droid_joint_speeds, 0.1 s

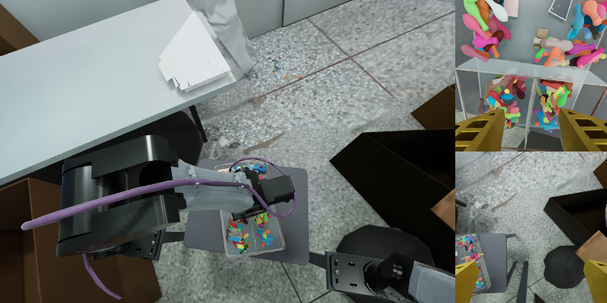R joints -12 77 98 -83 -5 -11, 278 -355 316, 49 -2 -87, 0 -100 2, 93. L joints -68 122 63 -30 0 -92, 129 -7 -70, 1 -2 -100, 41 -91 2, 46. Camera 51 0 561, 37 11 -92, 13 -99 -7

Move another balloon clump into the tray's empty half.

[0.00, 0.00, 0.00, 0.00, 0.00, 0.00, 0.00, 0.16, 0.14, 0.17, 0.03, 0.01, -0.01, 0.43]
